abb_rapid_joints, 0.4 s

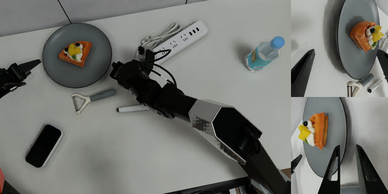R joints 46 132 -94 -7 -15 71, 445 58 50, 73 41 -55, -23 -61 -75, 19. L joints 10 121 -83 9 -46 -23, 482 311 61, 55 -61 -57, 4 -66 75, 86. Camera 165 19 836, 21 -4 -98, -19 -98 0
T_ROB_R: MoveAbsJ [46.1,132.0,-93.9,-7.4,-14.9,70.9], vmax, fine, tool0;
T_ROB_R: g_MoveTo 18.7;
T_ROB_L: MoveAbsJ [9.6,121.5,-82.6,8.7,-46.4,-23.4], vmax, fine, tool0;
T_ROB_L: g_MoveTo 86.1;

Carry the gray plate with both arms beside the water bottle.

T_ROB_R: MoveAbsJ [46.1,133.3,-95.3,-7.5,-15.0,71.4], vmax, fine, tool0;
T_ROB_R: g_MoveTo 18.3;
T_ROB_L: MoveAbsJ [9.2,122.2,-81.7,6.2,-46.3,-24.8], vmax, fine, tool0;
T_ROB_L: g_MoveTo 46.5;
